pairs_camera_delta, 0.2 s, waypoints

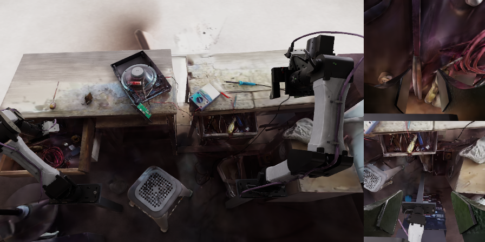R 376 -97 756, -2 1 100, 100 -5 2, 87. L -747 89 1096, 13 31 94, 30 89 -33, 45. Camera 933, 0 -47 -88

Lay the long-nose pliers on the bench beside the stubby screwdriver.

R: position x=+0 y=+0 z=+0 | L: position x=-8 y=-7 z=+7 rotation rx=+2.1 ry=-1.7 rz=+0.5 grip=-1
